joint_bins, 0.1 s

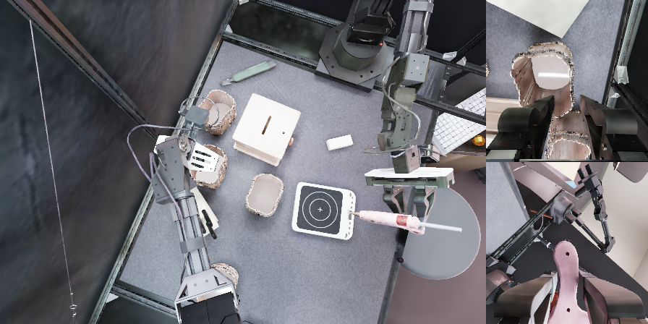R joints 12 -5 22 87 21 141, -177 25 305, -53 78 -32, -61 -8 79, 22. L joints 37 37 -31 -6 77 37, 323 26 119, 0 -16 -99, 100 4 -1, 32. Camera 135 148 914, 7 -20 -98, -94 -35 0

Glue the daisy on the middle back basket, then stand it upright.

128 128 128 128 128 128 0 128 128 128 128 128 128 154
